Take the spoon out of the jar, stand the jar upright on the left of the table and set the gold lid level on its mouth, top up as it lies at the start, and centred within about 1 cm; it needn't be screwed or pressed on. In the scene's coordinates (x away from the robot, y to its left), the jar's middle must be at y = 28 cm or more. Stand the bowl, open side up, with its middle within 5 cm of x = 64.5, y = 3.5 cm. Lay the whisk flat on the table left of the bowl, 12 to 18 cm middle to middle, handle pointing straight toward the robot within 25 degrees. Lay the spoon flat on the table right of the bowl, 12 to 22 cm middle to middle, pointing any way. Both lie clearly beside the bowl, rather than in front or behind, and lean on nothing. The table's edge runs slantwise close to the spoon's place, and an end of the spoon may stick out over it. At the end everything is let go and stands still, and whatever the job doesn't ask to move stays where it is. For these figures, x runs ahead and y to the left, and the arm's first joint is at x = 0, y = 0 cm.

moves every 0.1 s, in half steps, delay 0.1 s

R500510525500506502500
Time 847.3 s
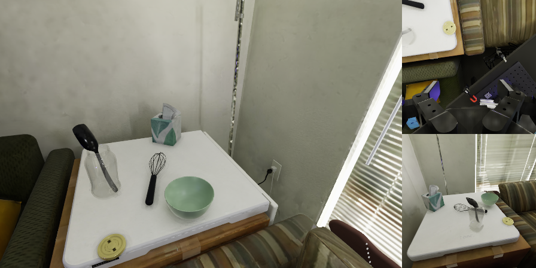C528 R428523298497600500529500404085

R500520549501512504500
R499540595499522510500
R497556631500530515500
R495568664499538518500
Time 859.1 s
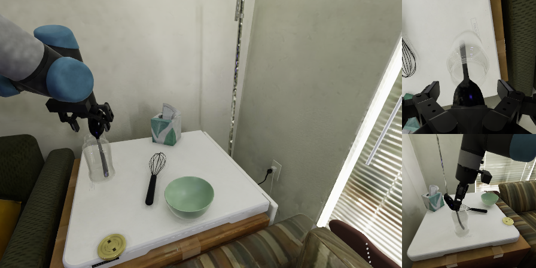C528 R414579396495595531401500485085

R498540500
R498530500
R498522500498498500483
R498516500498498500483
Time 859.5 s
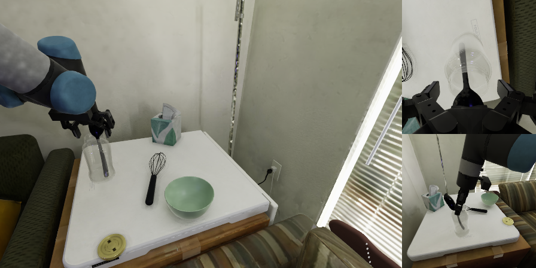C528 R414584396495595531401500485085

R498512500498500500483
R498508500
R496504501500500500460
R496502501500498500460
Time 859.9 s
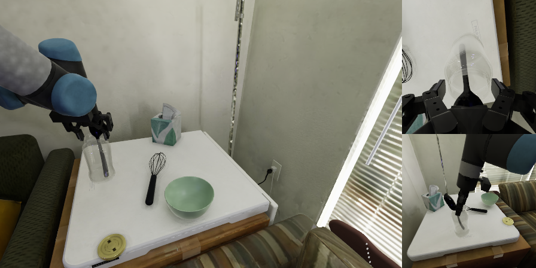C528 R414585396495595530401500485068

R496500501500498500460
R498500500500498500460
R498482500500500500460
R498466500500500502460
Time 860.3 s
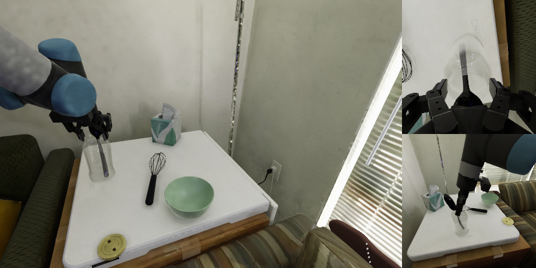C528 R414585396495595530401500485061

R498460500500500502460
R500456502
R499464504
R501472504
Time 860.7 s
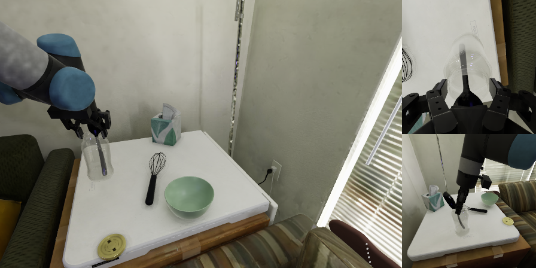C528 R414583395495595529401499485061

R501480504
R501484504
R501486504
R501488504
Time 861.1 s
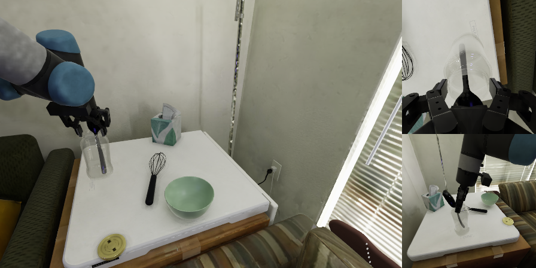C528 R414581395494595529401499485061

R501492502
R501496502
hold
hold
